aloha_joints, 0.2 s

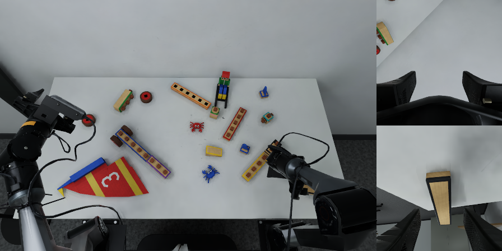R joints 12 90 -30 -44 64 -30, 161 -401 61, -18 -65 -74, 95 -31 3, 53. L joints 29 60 -54 -38 33 86, 332 378 318, 87 12 -47, 24 73 64, 73. Camera -4 14 884, 42 -1 -91, 1 -100 1
[0.498, 1.039, -0.949, -0.669, 0.582, 1.505, 0.73, 0.206, 1.577, -0.530, -0.759, 1.110, -0.525, 0.53]

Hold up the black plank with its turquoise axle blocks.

[0.498, 1.039, -0.949, -0.669, 0.582, 1.505, 0.73, 0.186, 1.602, -0.504, -0.801, 1.082, -0.528, 0.53]
